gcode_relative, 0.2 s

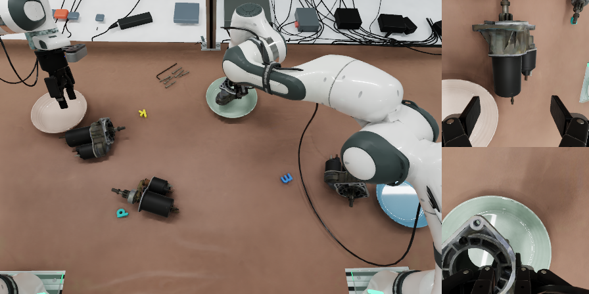R 667 -97 84, -1 0 -100, -98 -22 1, 22. L 569 457 152, -55 -12 -83, -83 -9 56, 81. Camera -2 -4 951, 46 -3 -89, -1 -100 3

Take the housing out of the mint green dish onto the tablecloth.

T1 G91 G1 X-12.3 Y9.4 Z39.9 A0.0 B0.1 C5.9 S0.4
T2 G91 G1 X0.0 Y0.0 Z0.0 A0.0 B0.0 C0.0 S81.5
